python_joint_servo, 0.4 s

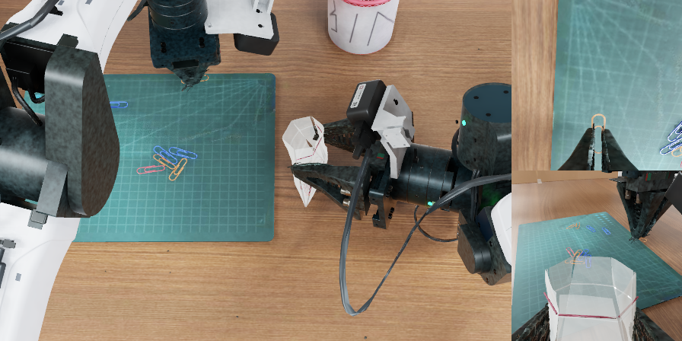R joints 13 123 40 63 -56 -15, 369 -16 70, 32 93 -19, 94 -33 -2, 48. L joints -15 153 147 -85 1 67, 484 117 50, -2 -2 -100, -99 -16 3, 7. Camera -22 7 715, 50 5 -87, 4 -100 -3
right.servo_j([0.230, 2.143, 0.702, 1.106, -0.977, -0.260])
right.gripper.move(0.048)
left.servo_j([-0.269, 2.664, 2.569, -1.482, 0.025, 1.166])
left.gripper.move(0.007)

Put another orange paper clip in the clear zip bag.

right.gripper.move(0.043)
left.servo_j([-0.301, 2.504, 2.468, -1.506, 0.174, 0.796])
left.gripper.move(0.003)
